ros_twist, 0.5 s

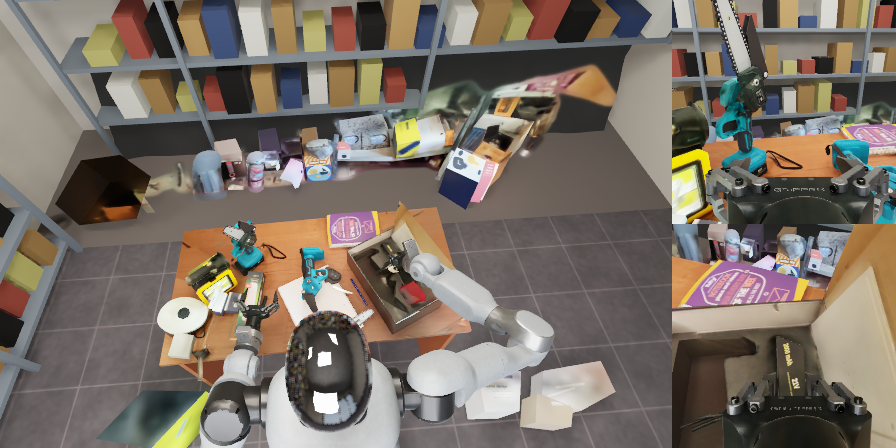R 577 -283 91, 63 15 -76, 28 -96 5, 35. L 428 227 177, 96 -12 -25, -13 -99 0, 102. Camera -140 -8 1393, 56 -3 -83, -8 -100 -1

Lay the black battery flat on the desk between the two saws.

right_twist: {linear: {x: -0.009, y: -0.002, z: 0.115}, angular: {x: 0.00, y: 0.00, z: 0.00}}
right_gripper: {position: 0.000}
left_twist: {linear: {x: 0.000, y: 0.000, z: 0.000}, angular: {x: 0.00, y: 0.00, z: 0.00}}
left_gripper: {position: 0.102}
